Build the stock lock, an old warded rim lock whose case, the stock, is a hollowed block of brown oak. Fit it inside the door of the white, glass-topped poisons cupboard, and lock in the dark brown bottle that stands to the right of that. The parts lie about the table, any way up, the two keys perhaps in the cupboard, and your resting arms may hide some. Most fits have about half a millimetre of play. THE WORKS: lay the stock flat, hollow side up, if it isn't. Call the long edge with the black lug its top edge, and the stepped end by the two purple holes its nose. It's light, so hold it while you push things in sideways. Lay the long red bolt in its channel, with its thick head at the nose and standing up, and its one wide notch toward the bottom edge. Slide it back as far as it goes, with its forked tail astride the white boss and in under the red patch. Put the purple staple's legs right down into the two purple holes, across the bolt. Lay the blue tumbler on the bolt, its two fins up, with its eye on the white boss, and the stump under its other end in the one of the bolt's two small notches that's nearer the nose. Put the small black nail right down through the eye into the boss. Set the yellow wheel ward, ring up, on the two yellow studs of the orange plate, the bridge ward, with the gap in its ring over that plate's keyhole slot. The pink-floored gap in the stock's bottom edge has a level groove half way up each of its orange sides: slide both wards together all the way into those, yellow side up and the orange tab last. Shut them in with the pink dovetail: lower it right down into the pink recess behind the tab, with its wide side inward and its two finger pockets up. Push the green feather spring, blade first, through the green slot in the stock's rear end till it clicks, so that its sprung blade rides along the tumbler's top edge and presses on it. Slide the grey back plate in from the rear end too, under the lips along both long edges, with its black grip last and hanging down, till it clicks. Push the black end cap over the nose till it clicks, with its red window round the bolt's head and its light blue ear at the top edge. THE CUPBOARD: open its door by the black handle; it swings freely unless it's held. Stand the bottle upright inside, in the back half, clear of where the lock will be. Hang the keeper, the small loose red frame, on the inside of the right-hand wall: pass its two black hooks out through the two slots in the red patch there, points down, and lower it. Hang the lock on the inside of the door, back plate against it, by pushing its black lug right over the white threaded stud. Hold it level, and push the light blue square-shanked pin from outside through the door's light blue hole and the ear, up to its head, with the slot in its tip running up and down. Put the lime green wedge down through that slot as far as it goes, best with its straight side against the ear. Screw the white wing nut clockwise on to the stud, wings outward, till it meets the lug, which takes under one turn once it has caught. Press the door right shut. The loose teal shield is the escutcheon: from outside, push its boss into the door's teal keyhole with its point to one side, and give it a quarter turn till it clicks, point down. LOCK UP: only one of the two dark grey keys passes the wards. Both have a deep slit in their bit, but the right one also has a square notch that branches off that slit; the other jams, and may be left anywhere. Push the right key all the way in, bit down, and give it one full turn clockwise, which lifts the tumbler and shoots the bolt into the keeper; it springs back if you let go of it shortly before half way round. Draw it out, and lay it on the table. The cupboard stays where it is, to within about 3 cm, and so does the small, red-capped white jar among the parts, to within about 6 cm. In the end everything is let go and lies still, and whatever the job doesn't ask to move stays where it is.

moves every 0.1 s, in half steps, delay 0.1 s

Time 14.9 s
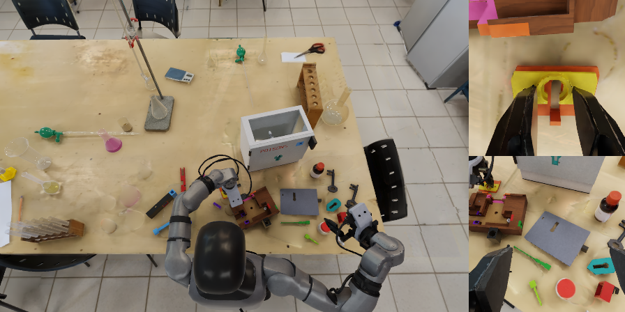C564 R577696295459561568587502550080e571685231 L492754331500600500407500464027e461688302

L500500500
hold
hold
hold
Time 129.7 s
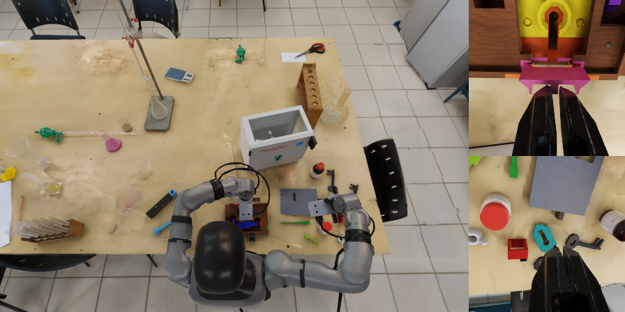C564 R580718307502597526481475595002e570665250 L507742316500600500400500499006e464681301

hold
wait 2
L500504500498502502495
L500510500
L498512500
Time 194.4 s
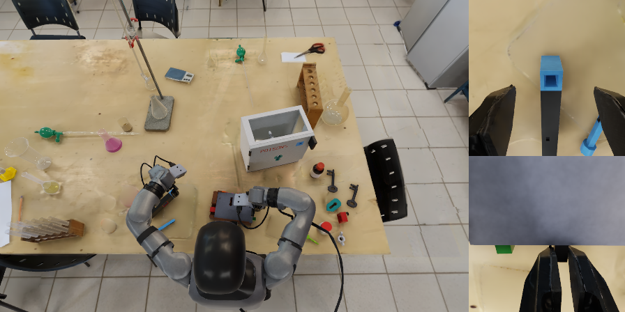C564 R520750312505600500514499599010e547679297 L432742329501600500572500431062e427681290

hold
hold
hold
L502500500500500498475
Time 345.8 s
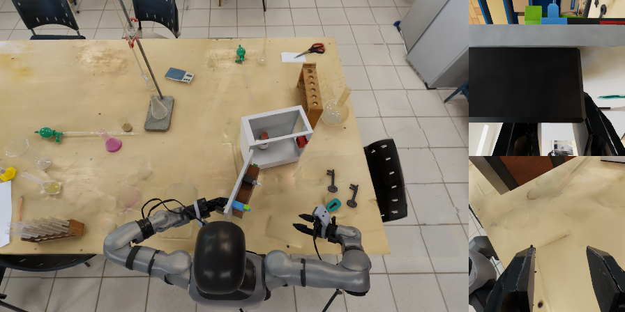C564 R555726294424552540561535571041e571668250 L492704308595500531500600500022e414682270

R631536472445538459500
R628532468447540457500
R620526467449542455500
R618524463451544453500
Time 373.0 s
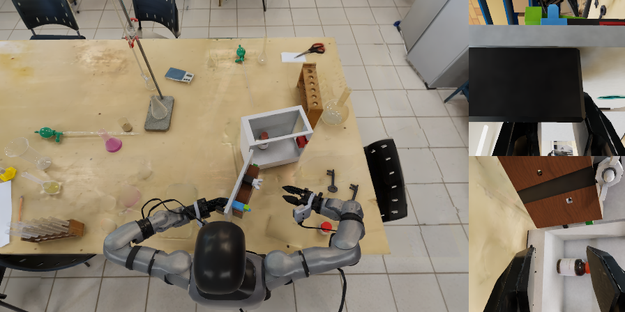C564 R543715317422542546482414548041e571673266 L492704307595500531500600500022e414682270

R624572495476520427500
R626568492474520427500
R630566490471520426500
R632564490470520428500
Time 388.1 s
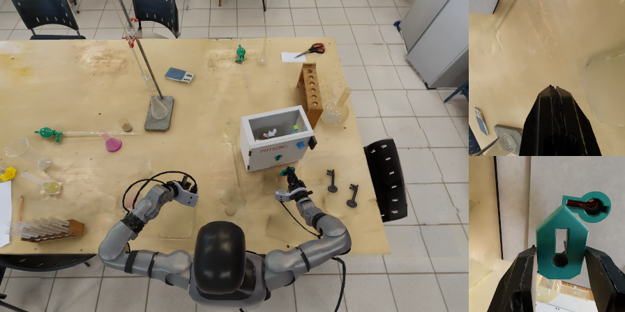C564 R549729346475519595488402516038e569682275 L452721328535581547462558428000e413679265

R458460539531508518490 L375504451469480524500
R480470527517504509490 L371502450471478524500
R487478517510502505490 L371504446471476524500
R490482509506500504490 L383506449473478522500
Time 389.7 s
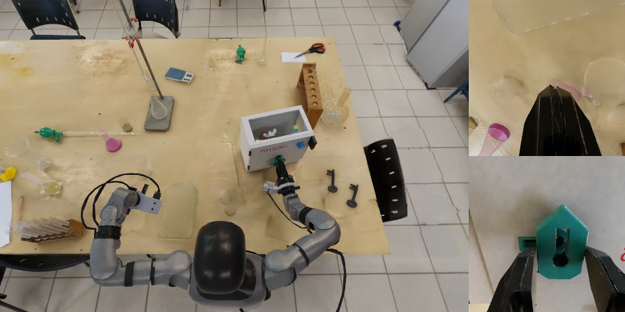C564 R541723353478499598500400499038e566688281 L415721314502597526467525409000e413673255

hold
R502504504500516500490
R502506508500532502490
R502506508498528502490
R504504506498514500490
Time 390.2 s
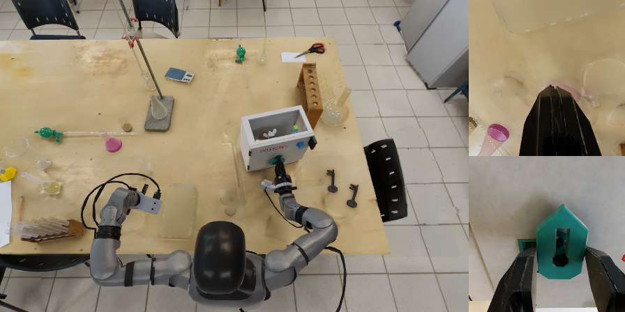C564 R540723354488498599501400498038e565690282 L415721314502597526467525409000e413673255

R504502504
R500502506
R496502506
R494502504
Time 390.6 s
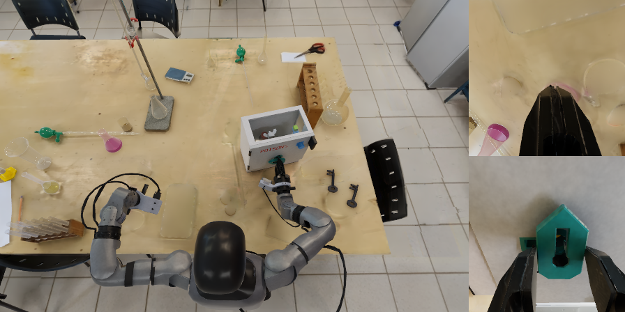C564 R541723354492499600501400499037e564690283 L415721314502597526467525409000e413673255

R492500502
R494500500
R496500500500494500490
R498502500500488500490
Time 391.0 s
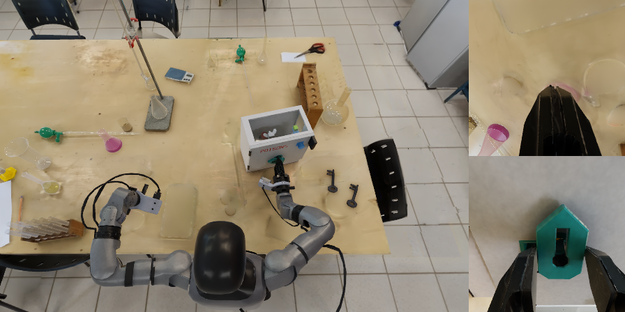C564 R541723355492499600501400499037e563691284 L415721314502597526467525409000e413673255

R498502500500484500490
R498502498500482498490
R500500500498482498490
R500502500498482498490
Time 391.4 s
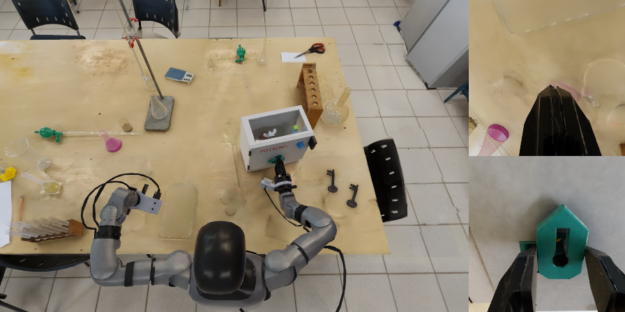C564 R541723355485499599501400499037e564690283 L415721314502597526467525409000e413673255

R498502502500488500490
R498502502500494500490
hold
hold
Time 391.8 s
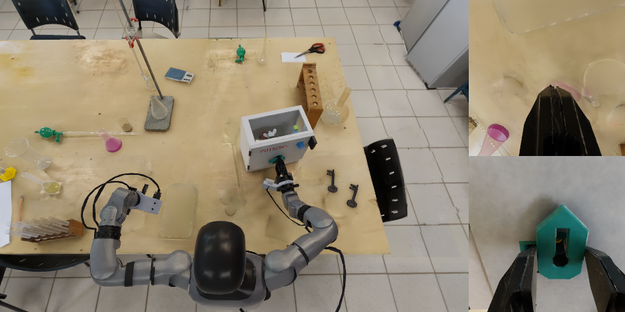C564 R541724355479499598502400499037e565689282 L415721314502597526467525409000e413673255

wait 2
R496500504
R494500508
R496500508
R494500508
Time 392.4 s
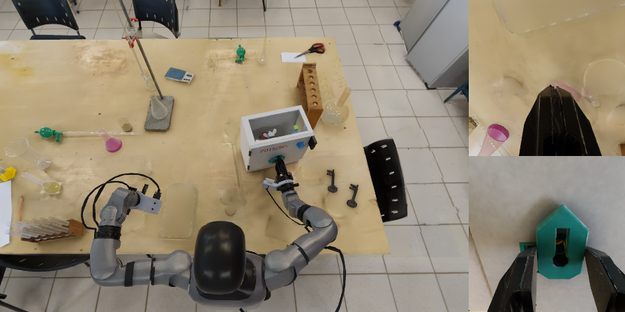C564 R541724356479499598501400499037e564690282 L415721314502597526467525409000e413673255

R495500510
R494500508
R496498506
hold
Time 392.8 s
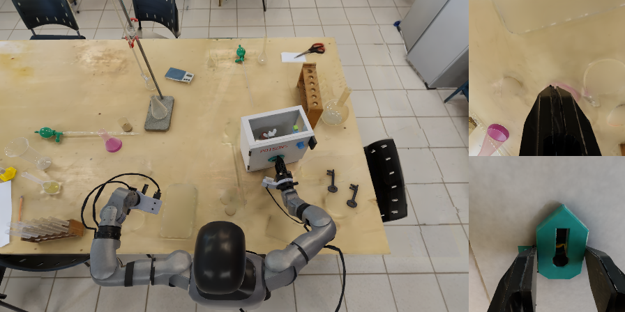C564 R541724357479499598501400499038e564690283 L415721314502597526467525409000e413673255

hold
hold
R498502502505498478490
R498502502509500455490
R498504502516500429490
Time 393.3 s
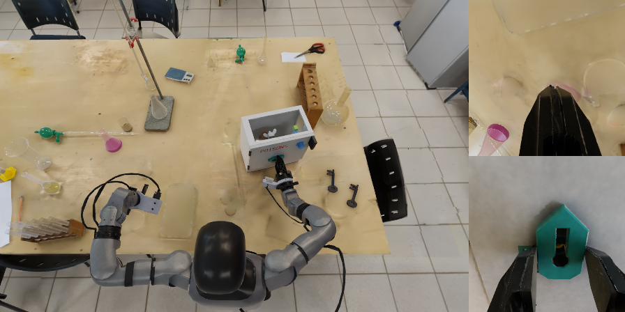C564 R541724357478499598495400498038e563690284 L415721314502597526467525409000e413673255

R498506500519500419490
R500506502519500413490
R498506502519500411490
R502506502521502411490
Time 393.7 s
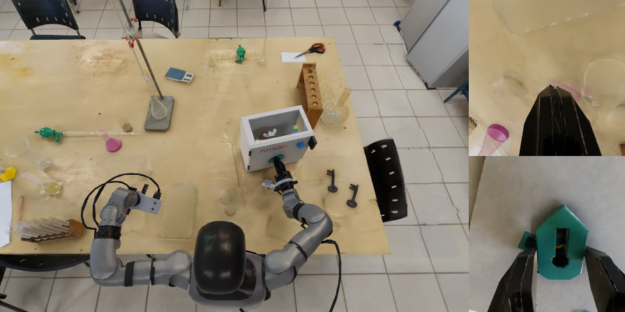C564 R541724358478499597451414488037e561690286 L415721314502597526467525409000e413673255

R504504502521502411490
R504504502519500413490
R506506502517500413490
R500500500500500500490
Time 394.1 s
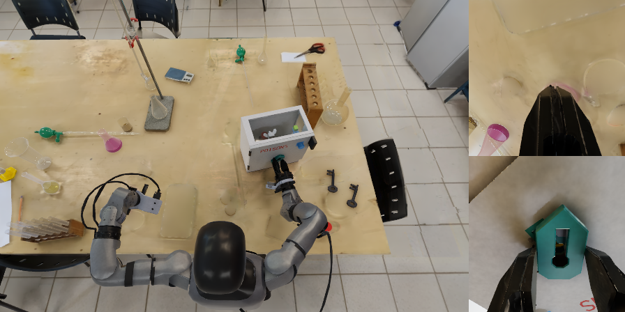C564 R541725358479498598420443482038e557691289 L415721314502597526467525409000e413673255

R500500500500500500490
R500490504500506508490
R490496501
R492496500
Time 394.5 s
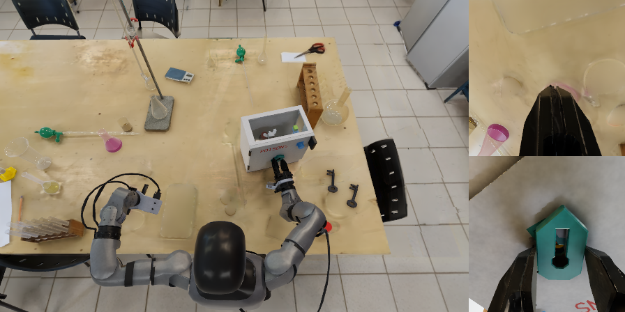C564 R541725358480499598418446483037e556690290 L415721314502597526467525409000e413673255

R492496500
R492496500
R492496498503496490490
R494496498505494484490
R494496498505494478490
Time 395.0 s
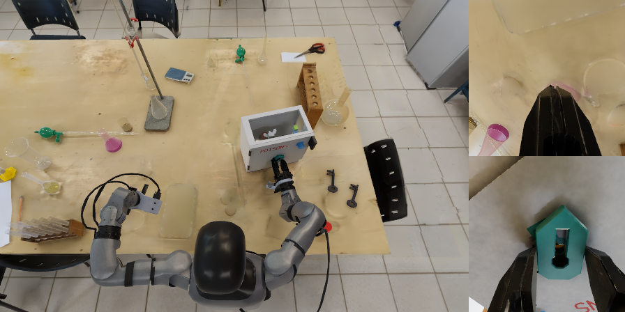C564 R541725358481499598417448483037e556690291 L415721314502597526467525409000e413673255

R494496500507494476490
R496498498506494474490
R494498498508494473490
R496498498508496471490
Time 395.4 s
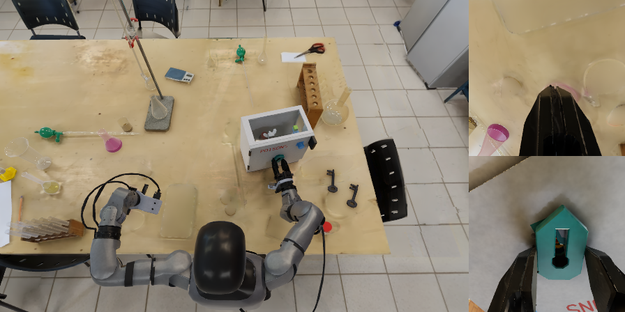C564 R541725358480500598411459482037e555690292 L415721314502597526467525409000e413673255

R496498498508496471490
R496496500508496471490e498504500
R496496500508494469490e500506498
R496496500508494471490
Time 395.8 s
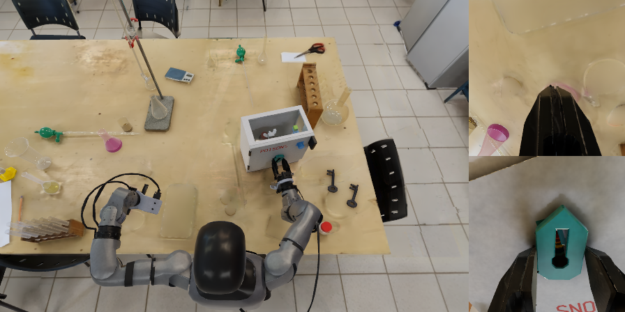C564 R542725358480500598406473481037e553691293 L415721314502597526467525409000e413673255

R496498500508494471490
R496496500506496474490
R498496500506496474490
R498498498507496478490e502502498
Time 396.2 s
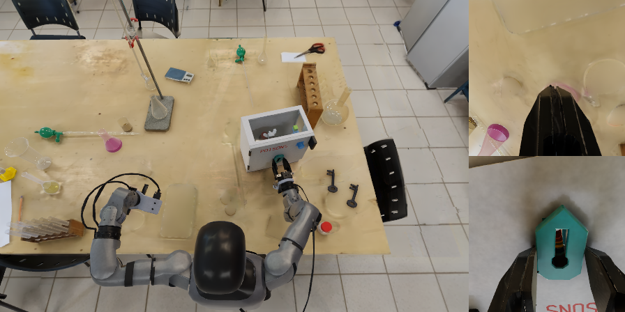C564 R542725358479500598403487480037e552691293 L415721314502597526467525409000e413673255

R498496500507496478490e504504496
R498496500505496482490
R496496500505496484490
R496496500503496490490
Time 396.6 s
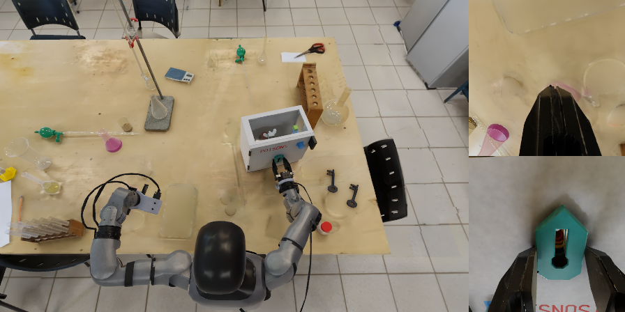C564 R542725358479500598402497479037e552692293 L415721314502597526467525409000e413673255

R496496500504496492490
R496496500502496496490
R496496500502496496490
R496496500502496496490
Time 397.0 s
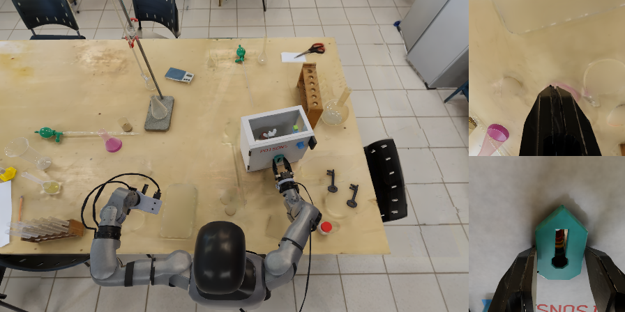C564 R542725358480500598402499480037e553692293 L415721314502597526467525409000e413673255

R496496500502496496490
R496496500
R496496500
R496496500
R496496500
R494496500502498498514
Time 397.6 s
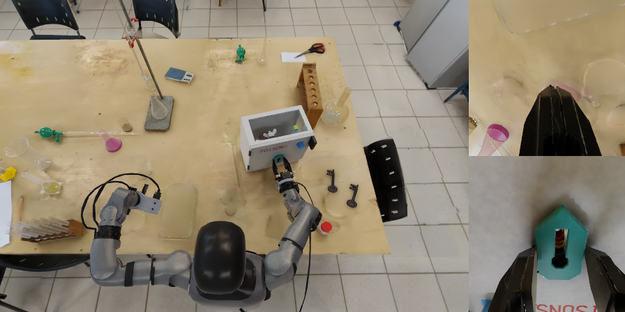C564 R542725358480500598402500480037e553692293 L415721314502597526467525409000e413673255

R492494498500498498511
R492496500500498498508
R494496500
hold
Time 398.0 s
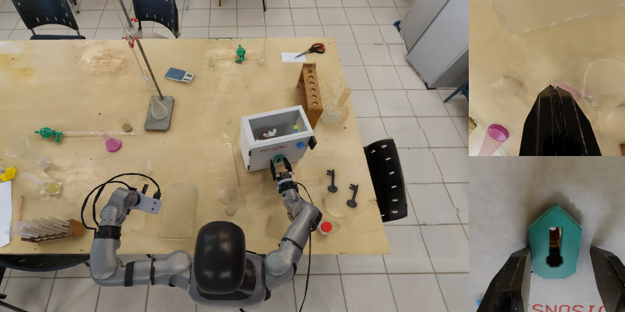C564 R541725358479500598402500479047e553691293 L415721314502597526467525409000e413673255

hold
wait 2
R502498496
R503498490
R508498465
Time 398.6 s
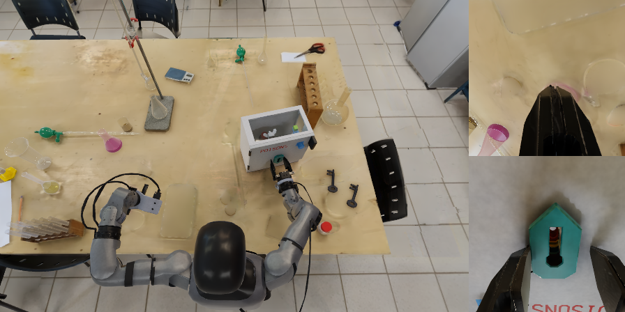C564 R541725357479500598402500479047e553691293 L415721314502597526467525409000e413673255

R515500445
R518506439498504508500
R525512442495510518500
R542514461492524539500
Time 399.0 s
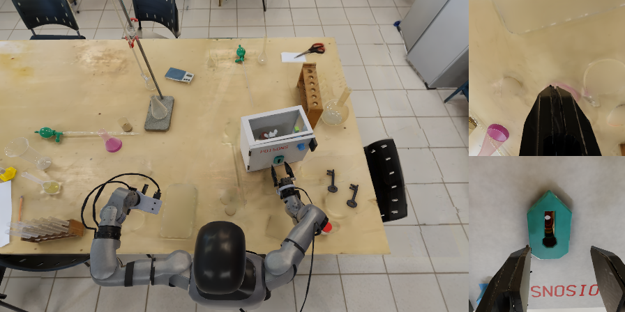C564 R541724350478499597403498478048e557691289 L415721314502597526467525409000e413673255

R557516475489536555500e541526451
R563518486490542567500e541530445
R556514493492540571500
R554508497496540572500
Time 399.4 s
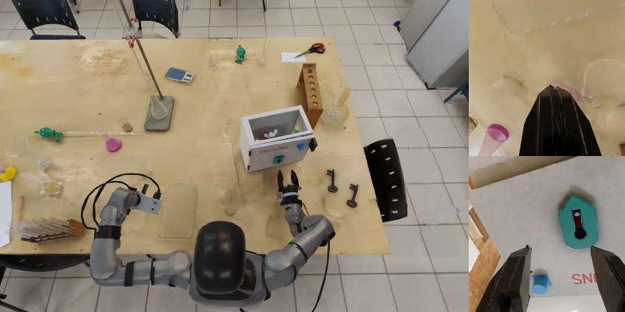C564 R550727345497500600405468497048e563695282 L415721314502597526467525409000e413673255

R560510494496540572500
R562518490494540572500
R563518488496540572500
R560514490498538574500
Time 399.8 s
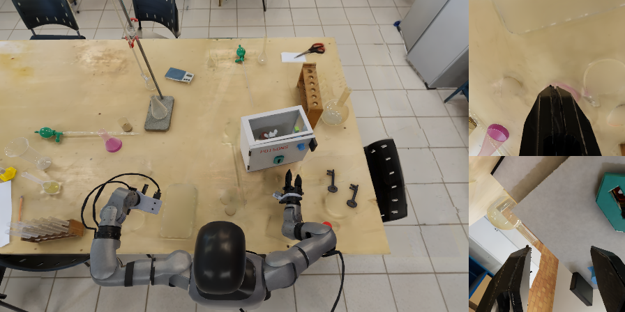C564 R559731344518507598429432518048e566699276 L415721314502597526467525409000e413673255

R559514488500536574500
R559514486502534574500
R555512487504534574500
R555510487504534574500
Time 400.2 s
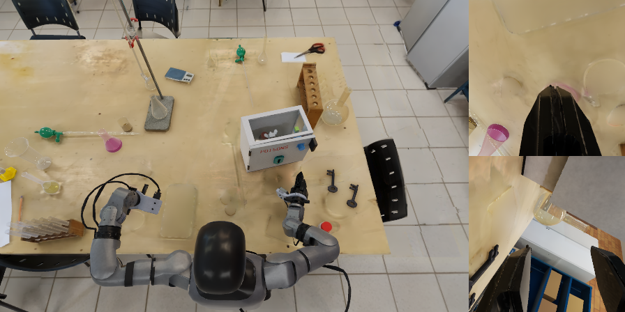C564 R569735341534519592469410530048e569702269 L415721314502597526467525409000e413673255

R553512485504534574500
R553512483506532574500
R553512483508532574500
R553508483508532574500
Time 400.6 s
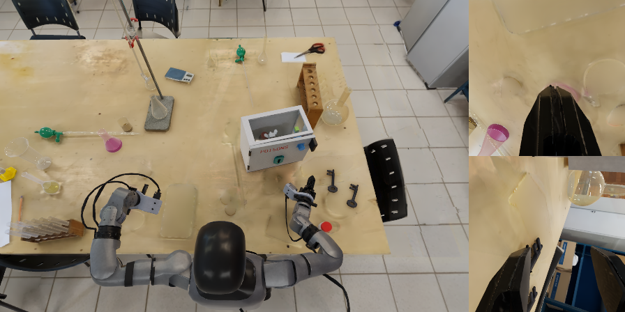C564 R577740338541534585517406530048e570703263 L415721314502597526467525409000e413673255

R553506483510532574500
R549506481510530574500
R549504479512532573500
R545508477513530575500
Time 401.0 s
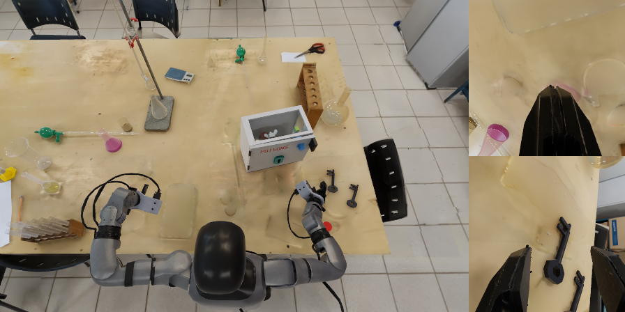C564 R586743335539548578560422518048e571703257 L415721314502597526467525409000e413673255

R545510475515530575500
R545504475516530573500
R543502475518530573500
R542504471518530571500
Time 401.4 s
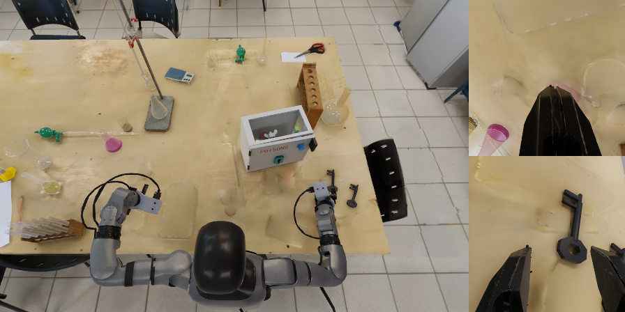C564 R594746330530558575589455499048e571704253 L415721314502597526467525409000e413673255

R542504469520532571500
R535504484515524551500
R526504496512516533500
R514502503507506516500
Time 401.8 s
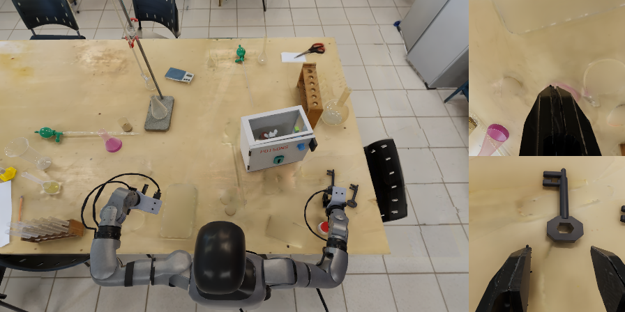C564 R600749327522561576597491479048e570706252 L415721314502597526467525409000e413673255

R508498500504502508500
R504494498
R502492498
R500492498
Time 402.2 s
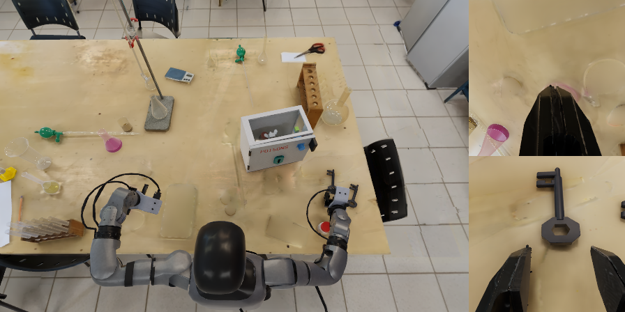C564 R601750328521560577597496476048e570707254 L415721314502597526467525409000e413673255

R500492498
R500492496
R500492498
R500492500
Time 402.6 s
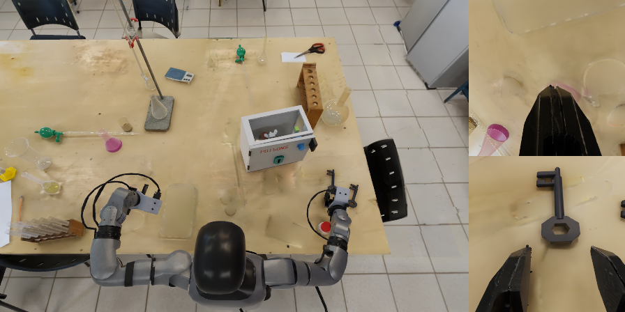C564 R601750327520560577597497477048e570707253 L415721314502597526467525409000e413673255

R502494500
R502496500
hold
hold
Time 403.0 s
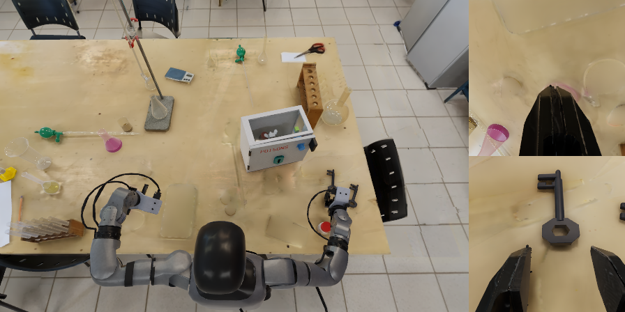C564 R601749327520560578597497477048e570707253 L415721314502597526467525409000e413673255

hold
R504508508500500496508
R511516517500500492508
R514524525500500492500
R509536519496500494500
R509534515
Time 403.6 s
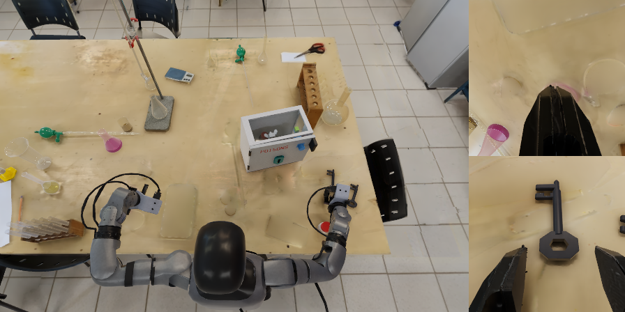C564 R603750332522557579597495477055e569708258 L415721314502597526467525409000e413673255

R507532514
R505526510
R502522506
R498518500
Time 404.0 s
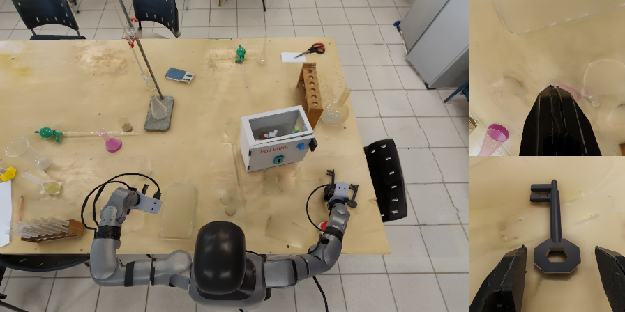C564 R604753334523557579597494476055e567709263 L415721314502597526467525409000e413673255

R494514500
R492510500
R492510500
R492510500
R492510500
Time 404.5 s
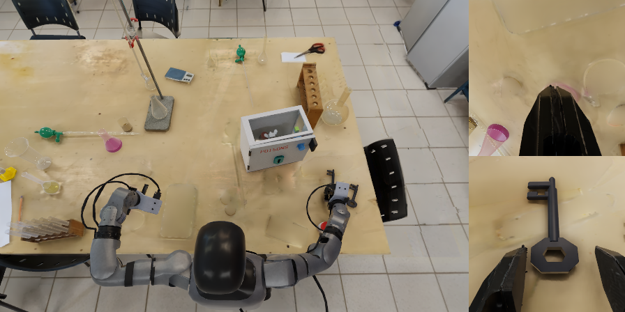C564 R605754334523558578597493476055e567709264 L415721314502597526467525409000e413673255

R494506502
R496504502
hold
hold
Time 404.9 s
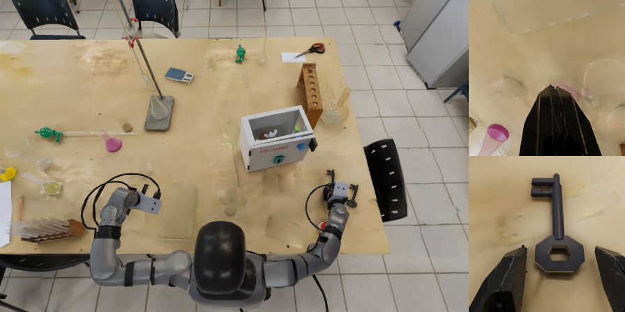C564 R604755335523559578597493477055e566709265 L415721314502597526467525409000e413673255

hold
hold
R500500500500500500472
R500498500500500500472
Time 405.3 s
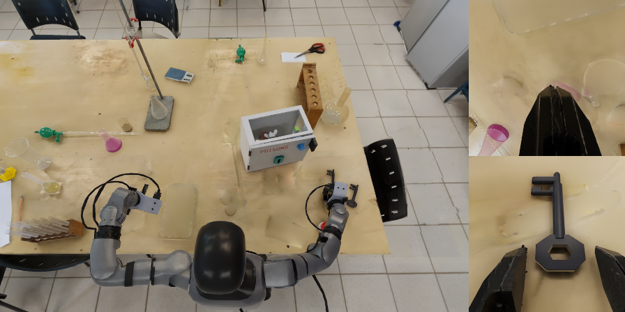C564 R604755335523559578597493477050e566709265 L415721314502597526467525409000e413673255

R500500500500500500484
R500500500500500500489
R500498500500500500489
R500500500500500500489
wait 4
R502480500
R500462500
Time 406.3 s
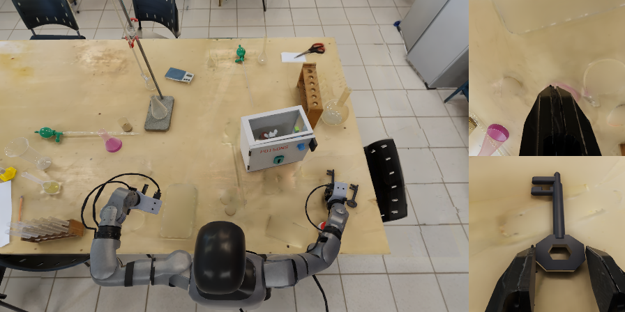C564 R604755335522559578597493478040e567709264 L415721314502597526467525409000e413673255

R500458500
R500464504
R500478504
R504486502
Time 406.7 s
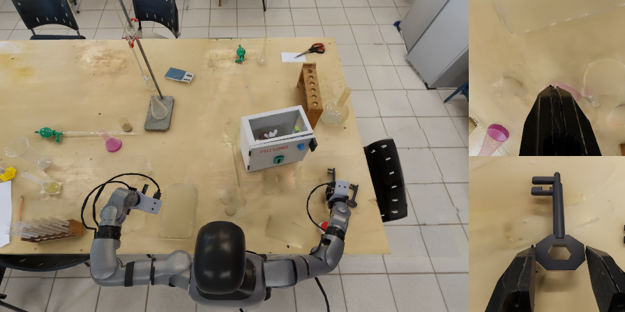C564 R603750334522560577597492479040e568707262 L415721314502597526467525409000e413673255

R506492500
R508492500
R506492500
R506492500
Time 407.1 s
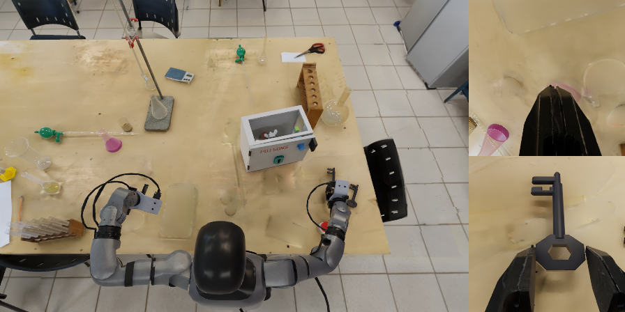C564 R603749335522560577597493478040e569707262 L415721314502597526467525409000e413673255

R506492500
R502496502
hold
hold
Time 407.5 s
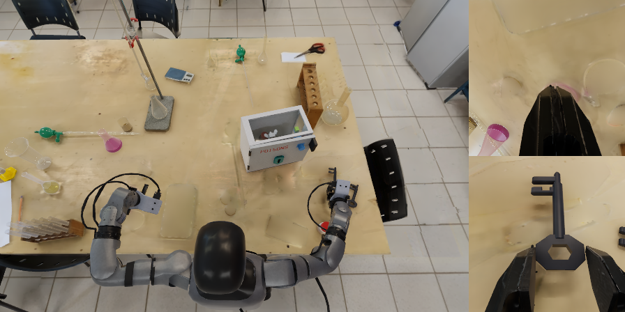C564 R604749334522559578597492478040e569707262 L415721314502597526467525409000e413673255

hold
R494502500500498498490e500502498
R482504503496492494490e498508494
R466506506493486484490e493516488
R456504507492482474490e491524485
R452498505494482468490e487528477
R460478506500484462490e486528475
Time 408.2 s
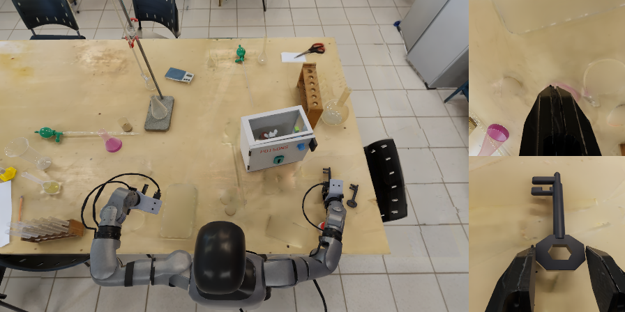C564 R598750335522560577598483486040e568709260 L415721314502597526467525409000e413673255

R470462504503488458490e484528475
R482454499508494459490e486524475
R490452497508498465490e487520479
R498462498507500476490e491512487
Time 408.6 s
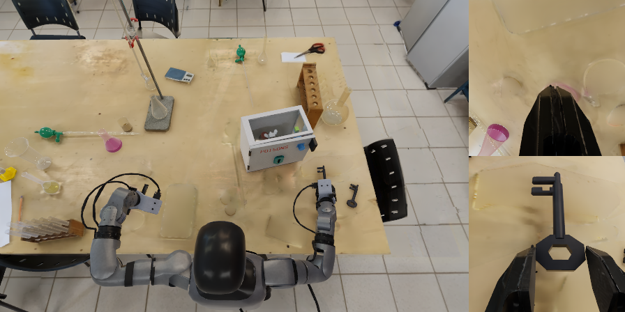C564 R593745335529553579592462492040e565714255 L415721314502597526467525409000e413673255

R500478500505500486490e496506494
R502492498502500494490
hold
hold
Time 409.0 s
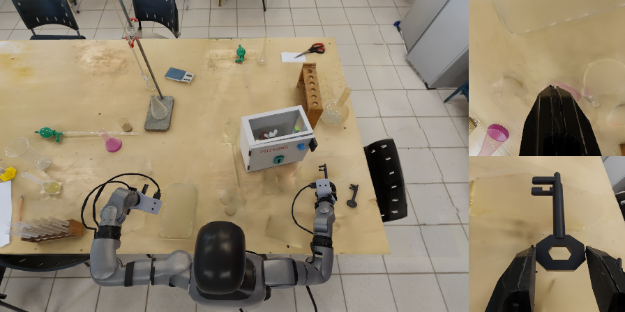C564 R593741335533549581589456491040e565715254 L415721314502597526467525409000e413673255

hold
hold
Re478524507
Re459542516
Re443552525
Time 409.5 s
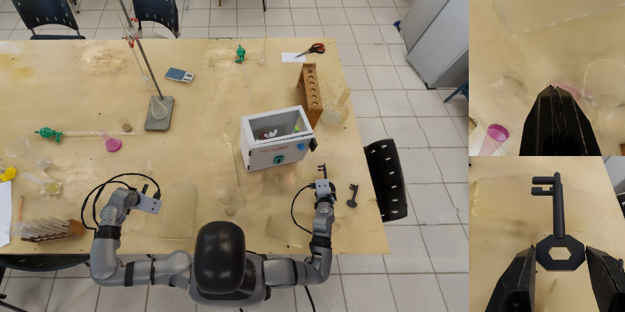C564 R592742335532549581590456491040e563717254 L415721314502597526467525409000e413673255

R510492499500502494490e450538527
hold
R498504498
R490508501
